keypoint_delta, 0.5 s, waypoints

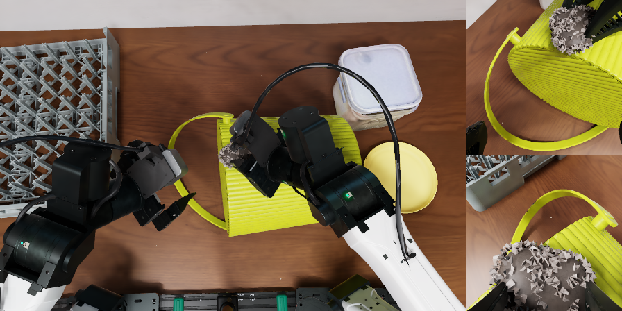R 16 617 209, -63 67 39, 56 3 83, 44. L -101 595 166, 60 63 49, 56 10 -82, 91. Camera 885, 0 95 32, 100 0 0

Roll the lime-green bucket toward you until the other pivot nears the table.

R495502500506503503499504492 L500500500
